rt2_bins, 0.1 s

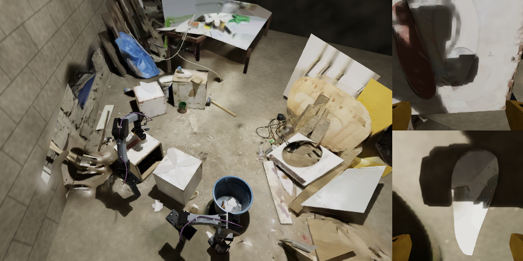R 147 -495 66, 3 2 -100, -98 21 -3, 82. L 293 465 430, -13 0 -99, -5 -100 1, 78. Camera -231 -598 1770, 51 41 -76, 63 -77 0

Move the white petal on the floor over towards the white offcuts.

0 128 128 128 127 128 128 30 128 128 128 128 128 128 40
